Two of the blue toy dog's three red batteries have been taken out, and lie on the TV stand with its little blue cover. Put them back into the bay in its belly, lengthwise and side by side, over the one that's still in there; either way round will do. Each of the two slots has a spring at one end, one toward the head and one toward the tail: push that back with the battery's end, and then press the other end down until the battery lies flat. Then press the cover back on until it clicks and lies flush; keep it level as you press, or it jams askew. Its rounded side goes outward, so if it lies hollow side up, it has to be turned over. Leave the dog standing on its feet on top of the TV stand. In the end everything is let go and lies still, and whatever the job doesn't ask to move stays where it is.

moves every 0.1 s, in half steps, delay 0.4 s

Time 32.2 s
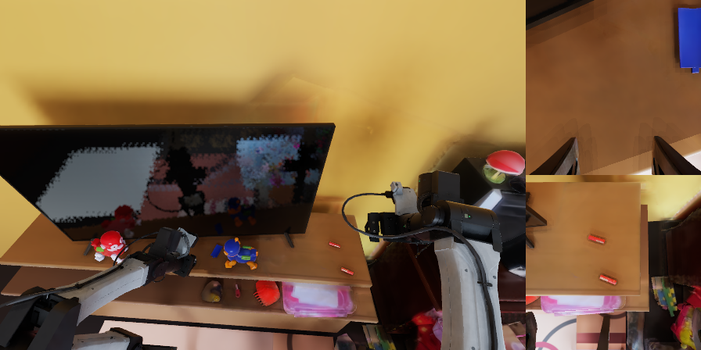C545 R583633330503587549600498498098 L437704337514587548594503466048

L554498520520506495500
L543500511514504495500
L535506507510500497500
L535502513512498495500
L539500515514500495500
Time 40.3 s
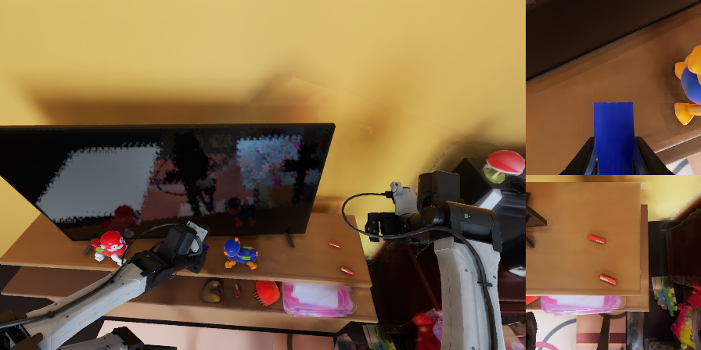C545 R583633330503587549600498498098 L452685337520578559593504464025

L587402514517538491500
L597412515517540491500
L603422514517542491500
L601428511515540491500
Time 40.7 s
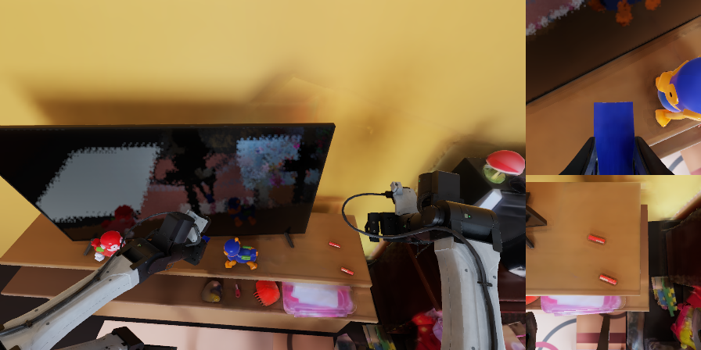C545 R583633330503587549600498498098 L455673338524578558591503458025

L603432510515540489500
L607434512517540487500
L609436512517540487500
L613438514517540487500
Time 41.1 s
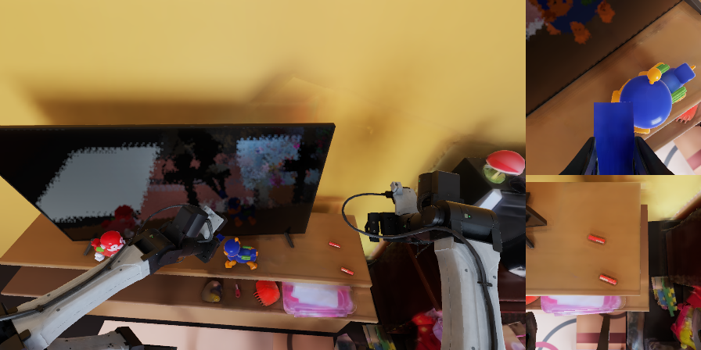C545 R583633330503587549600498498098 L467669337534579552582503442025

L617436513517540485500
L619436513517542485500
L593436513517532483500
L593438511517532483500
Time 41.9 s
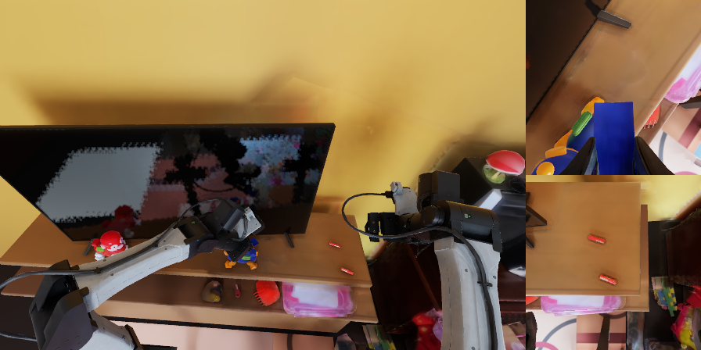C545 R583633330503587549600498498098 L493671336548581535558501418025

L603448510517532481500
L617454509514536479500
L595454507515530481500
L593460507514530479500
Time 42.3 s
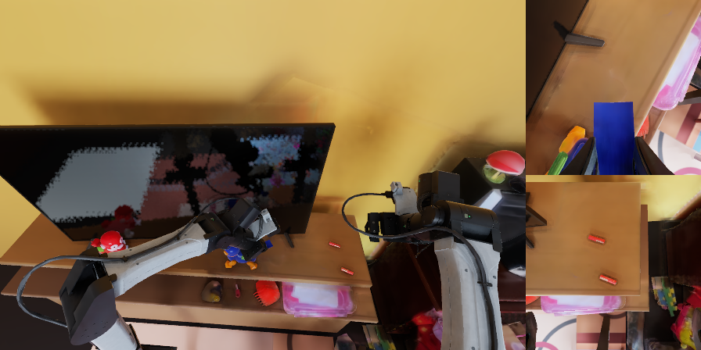C545 R583633330503587549600498498098 L504673336553581527546500411025

L597464509516532479500
L609474508514536479500
L587468504513530481500
L579476504514528479500
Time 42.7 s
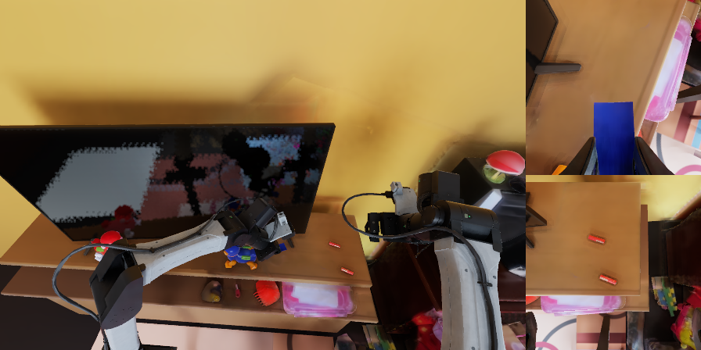C545 R583633330503587549600498498098 L516677336557580518533498406025

L579484508514528477500
L583498508514530477500
L579516504512530479500
L577518504512530477500
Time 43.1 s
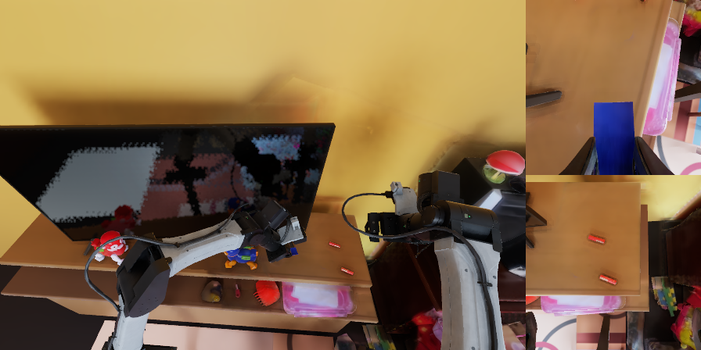C545 R583633330503587549600498498098 L526683336559580511522497402025

L575508505512528477500
L571510507512526477500
L569506507512524477500
L563496507512522477500
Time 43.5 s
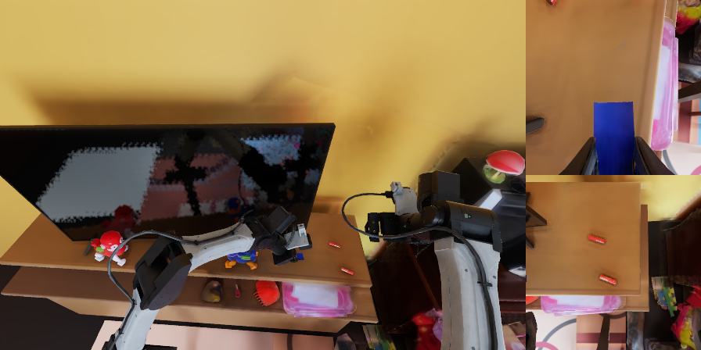C545 R583633330503587549600498498098 L533695336562578504511496401025

L555492508512516479500
L551482510514512479500
L545480511513510481500
L538486505511510483500
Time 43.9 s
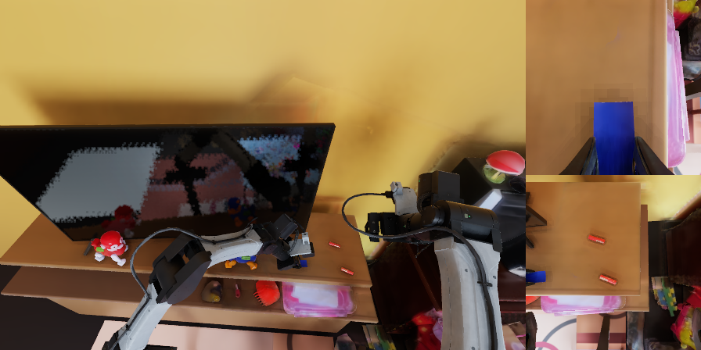C545 R583633330503587549600498498098 L536705335564577499504495400025

L534486505509510485500
L530488504509508487500
L528492502509508487500
L526496502507508489500
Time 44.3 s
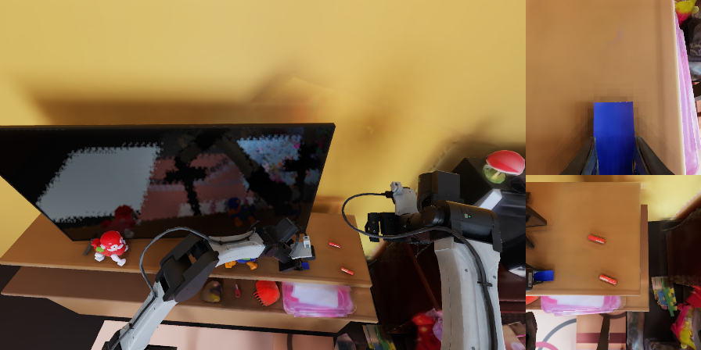C545 R583633330503587549600498498098 L539710336566575498501497400025

L522502498505508492500
L522508498506506494500
L520512499506506494500
L518512499506506496500
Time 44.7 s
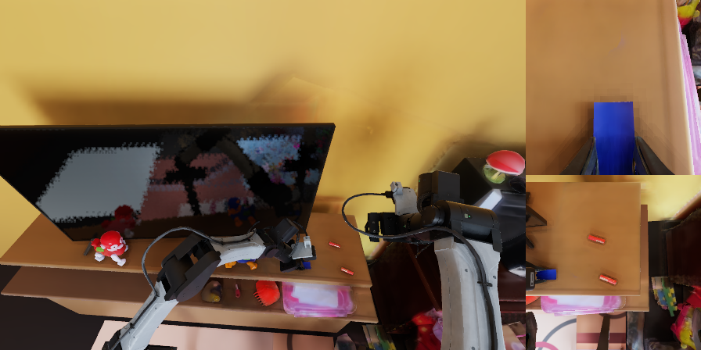C545 R583633330503587549600498498098 L541710337568573499500499400025

L514512497504506496500
L514512497504506498500
L514512497504506498500
L514512497504506498500
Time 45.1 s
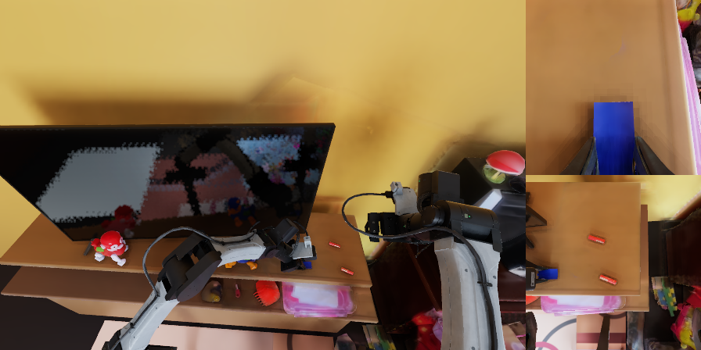C545 R583633330503587549600498498098 L541710337570572499499499400025

L514512497504506498500
L514512497
L510510497
L504510498
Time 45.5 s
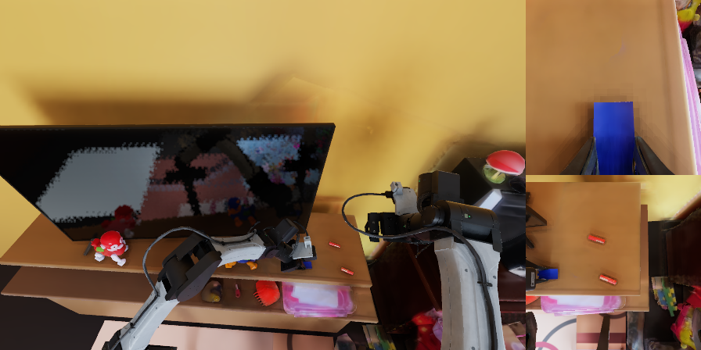C545 R583633330503587549600498498098 L542710337570571499499500400025

L504510498
L502510498
L500510498
L498510498
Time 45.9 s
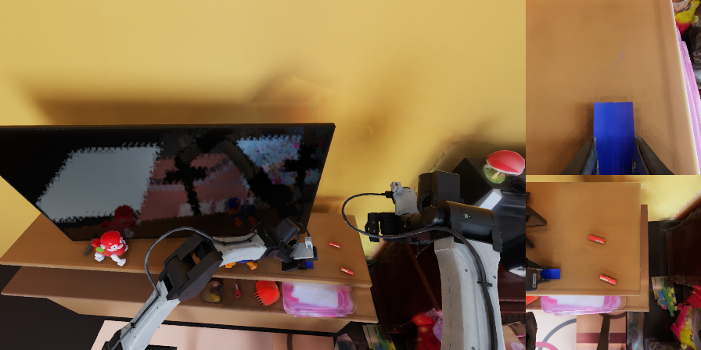C545 R583633330503587549600498498098 L543710337571570498496501400025

L498510498
L498510498
L496510498
L496510498
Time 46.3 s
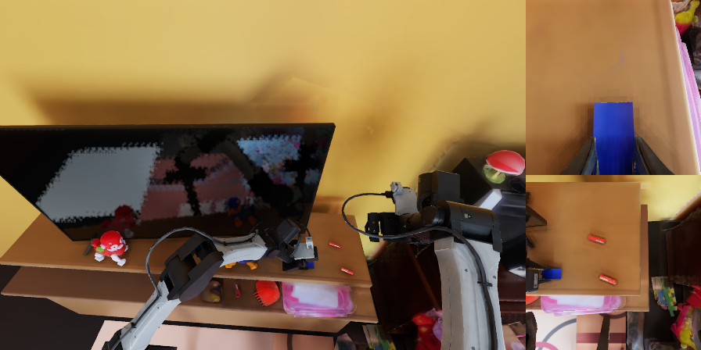C545 R583633330503587549600498498098 L544710337572570498496502400025

L496510498
L496510498498498502520
L496510498498498502520
L494510500500496504511
L490510507500496504500
L490510507
L490510507
L490490507
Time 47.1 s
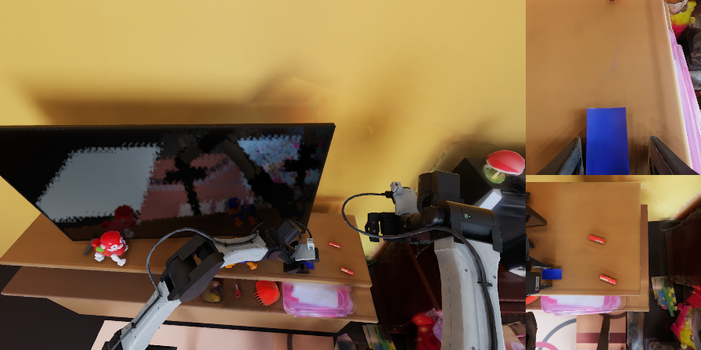C545 R583633330503587549600498498098 L545710336572569497495501400044

L490470507
R498514506496510506494 L482442499502490504505
R495530512493520513494 L473418490504484504505
R495540516491526517500 L471402486506482502500
R492550521490534521494 L461394485512470501509
R490554523490540523494 L455384483520460497509
R490560525488546525492 L451378484525452492514
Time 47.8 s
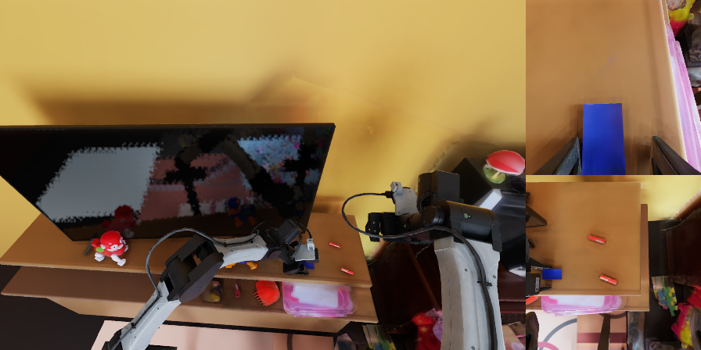C545 R583634330503588548600500495093 L542710334568573498496501400049

R490564525486550525494 L453372489529448488510
R492564525484552525491 L448378496529444484514
R490564523484554525494 L444384498529442482510
R492562525486554523491 L440390502528440478511
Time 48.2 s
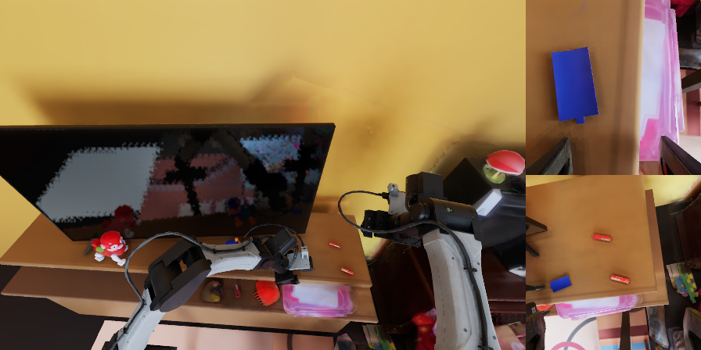C545 R582642334501590543597509479085 L531708326559580509509505400062

R490562523486554521494 L440394504530440474507
R490562523485554519492 L439396511530440470507
R490564523483556517494 L437400515530440468500
R492564523483556515491 L437402521529442464500
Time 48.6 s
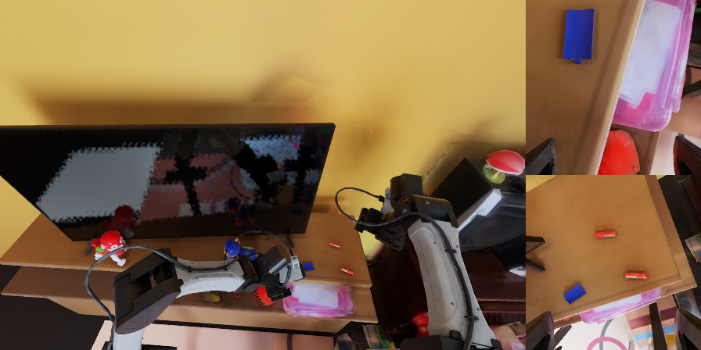C545 R581651338499593536589517459075 L522703321554579529527516405077

R492564523483556515494 L438404523529442462500
R492564523485558513492 L436408527527444460500
R492564523485558511494 L436412527527444458500
R492564521483558511491 L434414529527444456500
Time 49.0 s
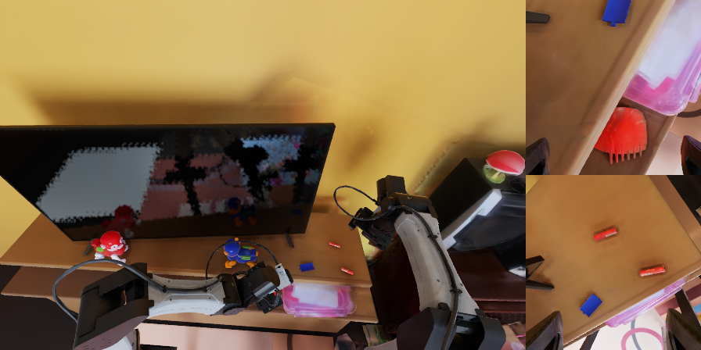C545 R580661342498596529575520437064 L511699318547572551549526417086

R493564521483558509494 L434416527527446454500
R494564523484558507492 L436418527529448452500
R494560525486558505494 L438420527529448452500
R494558525486558505492 L438426529529448452500
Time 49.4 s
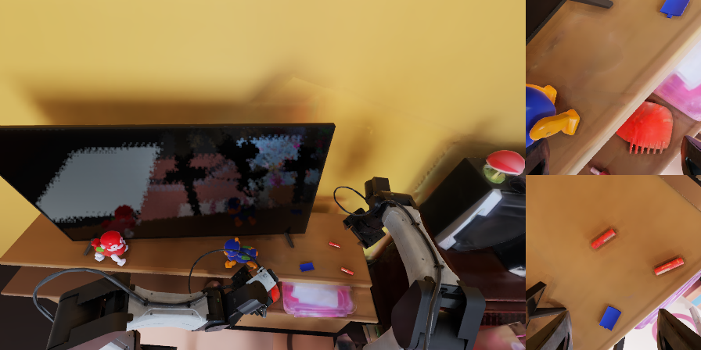C545 R578671346497598521554519418053 L500696318538561570569531435086

R494558527486558503495 L440428531528450450500
R494554533488558501493 L442430534529450452500
R495548536490558499495 L447438536527450454500
R498526530498544498500 L464444529519462462500
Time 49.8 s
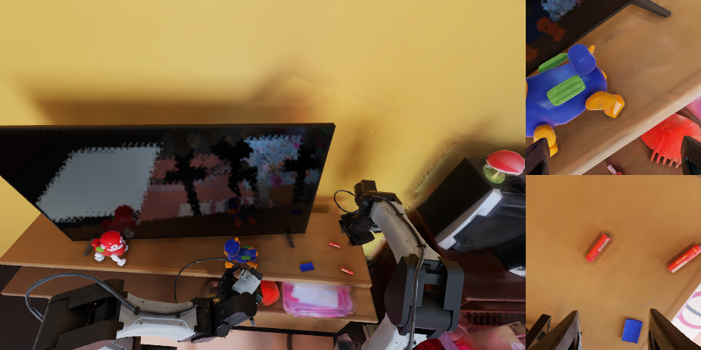C545 R577682349497599512530512405042 L490693321528547584585528456086

R502522530498540496500 L464454529518464467500
R502520530498538496500 L468456530520466466500
R502526528496536496500 L470458530520468466500
R499520518498526496500 L472460526514474473500
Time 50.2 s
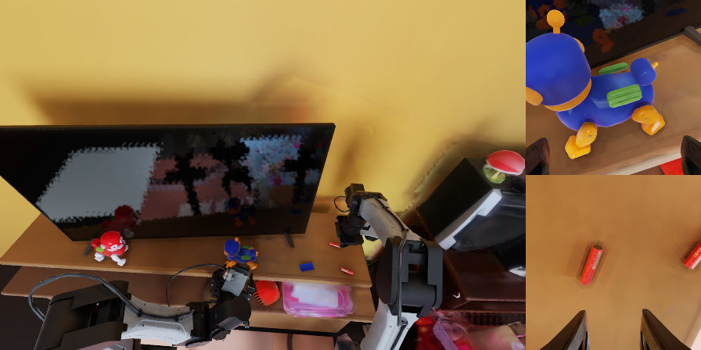C545 R576693352497600503504503400034 L483690324515533593596519478086

R501514520500522496500 L477460520510480477500
R502510522500520496500 L487458517508486477500
R502514522500520496500 L491460515507490479500
R501514520500520496500 L493460515507492481500
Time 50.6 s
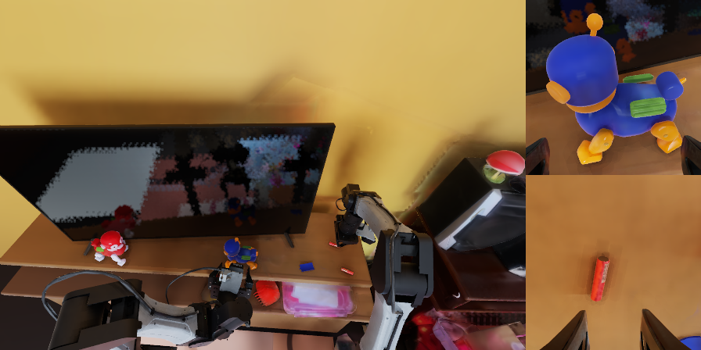C545 R576698354498600499485498401034 L479689327505525597599513492086

R501512520500520494500 L493460515507492481500
R502512522500518494500 L497462510507494481500
R501510518500516496500 L498470506505496486500
R501506514500510496500 L500482504503498492500
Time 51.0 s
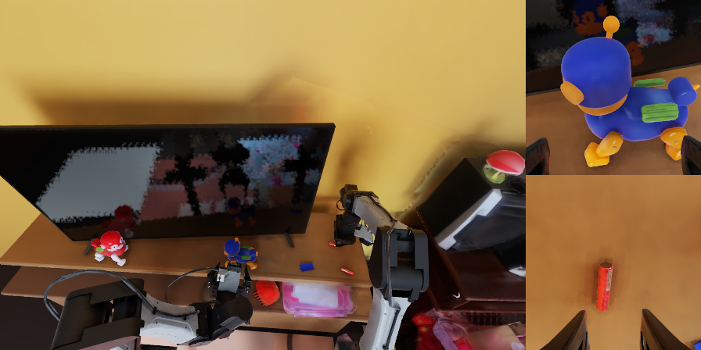C545 R576700355498600497477497403034 L478689328502524597599511495086

R501500512502508496500 L500492502
R501498512502504496500 L502496500
R501498510
R501498510
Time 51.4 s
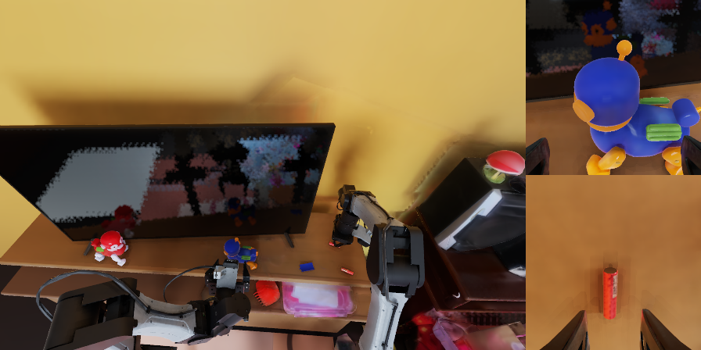C545 R576702357498600496470496405034 L477685329501521598600504498086

R501498508
R500500504
hold
hold
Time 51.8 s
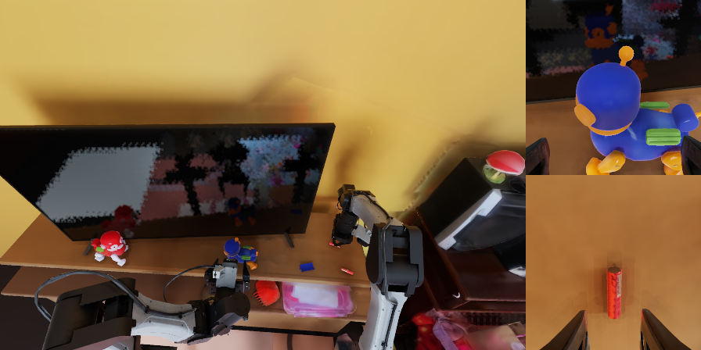C545 R576702358499600497469497405034 L477684329501521598600503498086

hold
hold
R502504496500502500500 L496500530
R503510490500504500500 L494498557
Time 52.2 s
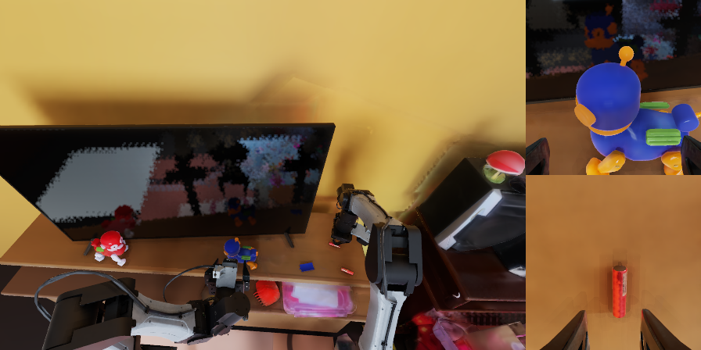C545 R576702358500600497468497405034 L477684329501521598600503498086

R503512486 L488510561497502508500
R503522482 L500528552493508517500
R503526482 L509534543491510517500
R503526484 L515532539493510515500
R503520484 L520520527495510508500
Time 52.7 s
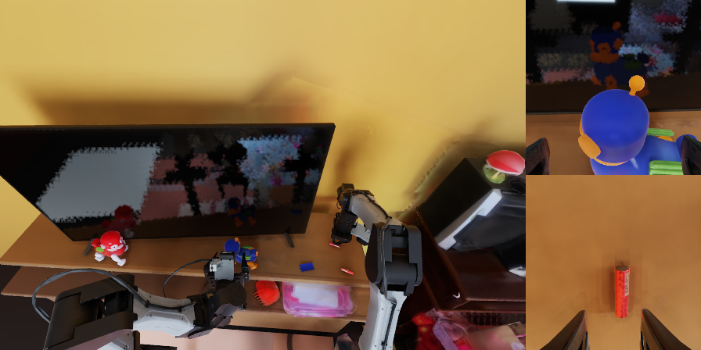C545 R576702359500600498467498405034 L475681337498518598600496503086

R503520484 L520514525496510506500
R503522482 L518514523496508504500
R503524482 L516516525496506506500
R503524482 L518516523496506506500
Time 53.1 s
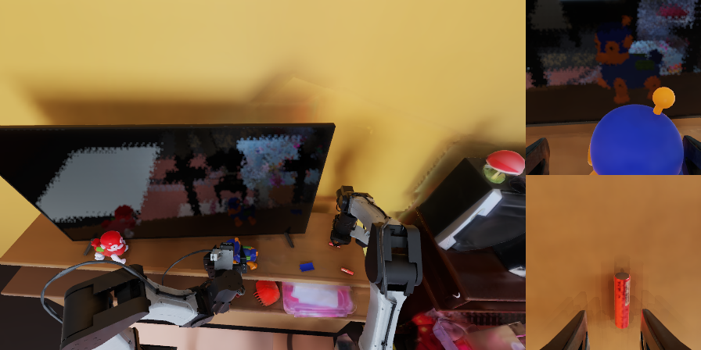C545 R576705359500600499467499406034 L474684342498520598600501502086

R503524482 L518514523496506504500
R503522482 L516514523498506504500
R503522482 L516512523498506504500
R503520482 L515514515496506504500
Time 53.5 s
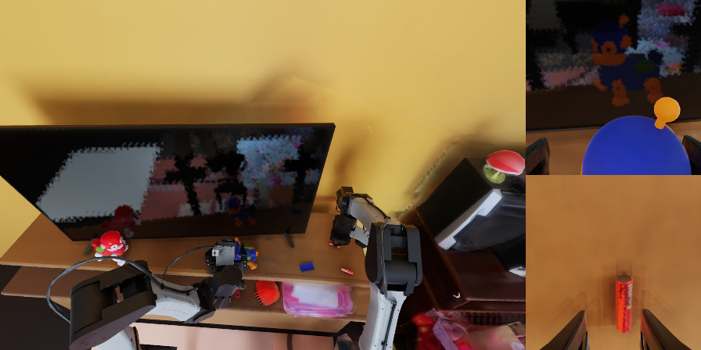C545 R576706359500600499467499406034 L475685345499520598600501501086

R503518482 L515512511496506504500
R503516482 L515510507496506504500
R503514482 L513512507496506504500
R503510486 L513510507496506504500
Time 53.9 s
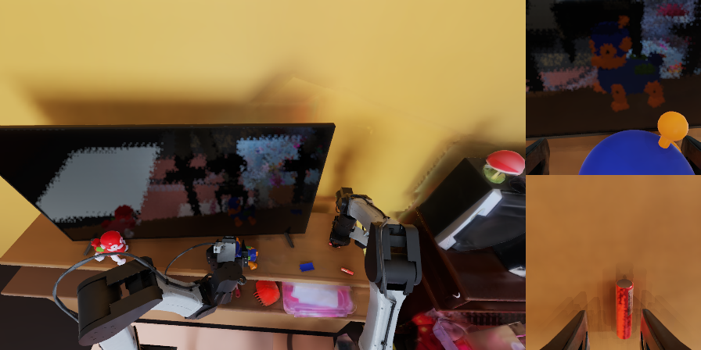C545 R576707359500600499467499406034 L475685348499520598600501501086

R504504494 L512512505498506504500
L510510503498504504500
L506508502
L504500502
